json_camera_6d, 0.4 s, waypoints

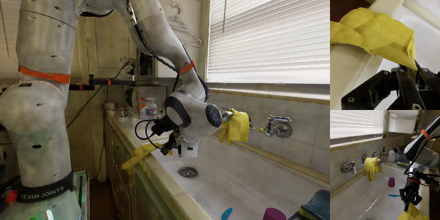R -2 171 745, -42 46 78, 62 -49 62, 10. Camera 518, 0 -98 -19
{"arm": {"position": [-0.002, 0.171, 0.745], "rotation": [-0.668, -0.740, 0.076, 0.615, -0.492, 0.616], "gripper": 0.010}}

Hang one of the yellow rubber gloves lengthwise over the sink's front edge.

{"arm": {"position": [0.015, 0.177, 0.758], "rotation": [-0.695, -0.715, 0.080, 0.608, -0.525, 0.595], "gripper": 0.000}}
